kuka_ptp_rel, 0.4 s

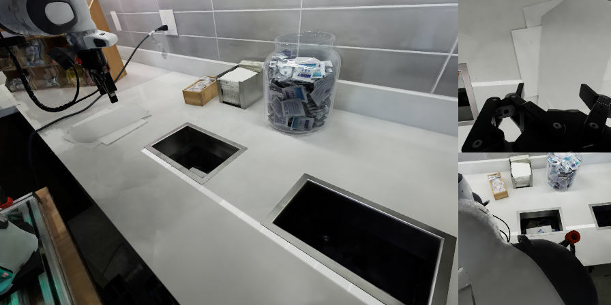R joints 14 -3 17 -139 6 138 25, 416 260 122, 0 8 -100, -1 100 8, 88. Camera 224 -575 404, 51 61 -61, 71 -70 -11

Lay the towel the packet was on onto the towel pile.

END
